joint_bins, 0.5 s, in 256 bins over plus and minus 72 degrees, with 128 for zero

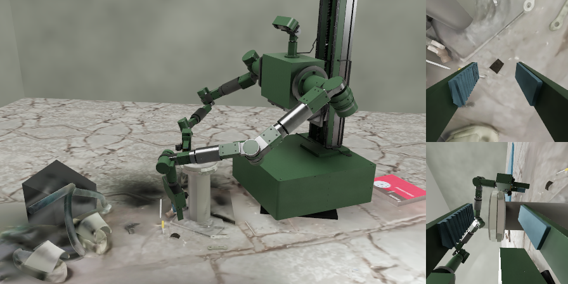R joints 141 -48 -163 -91 -9 -25 158, 473 -112 271, 33 95 0, 1 0 -100, 64. L joints -144 -91 147 -34 126 -81 -31, 591 160 121, -15 -13 -98, -7 99 -12, 53. Camera 983 1679 1008, -32 -88 -34, -94 34 0

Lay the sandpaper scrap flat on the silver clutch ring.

128 128 128 128 128 128 128 191 135 130 130 118 142 141 152 142
